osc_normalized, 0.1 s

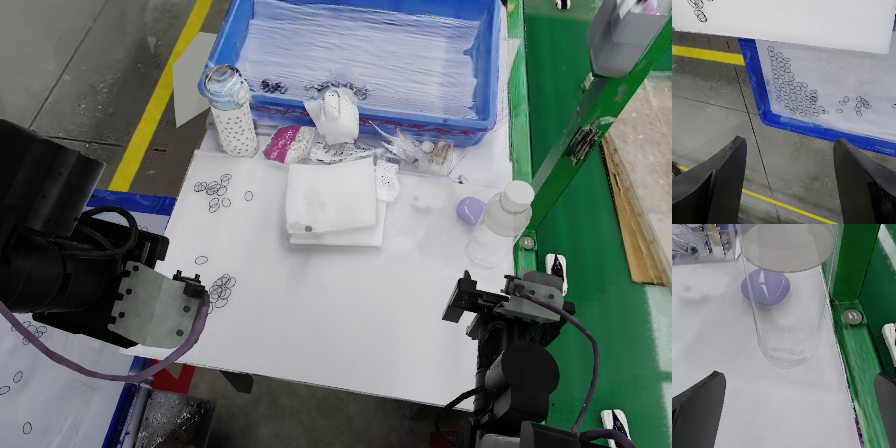R 405 -232 94, 100 -1 -9, -1 -100 0, 87. L 244 205 257, 39 -10 -92, -92 4 -39, 50. Camera 91 -73 728, 49 12 -87, 23 -97 0

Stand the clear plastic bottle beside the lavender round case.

done
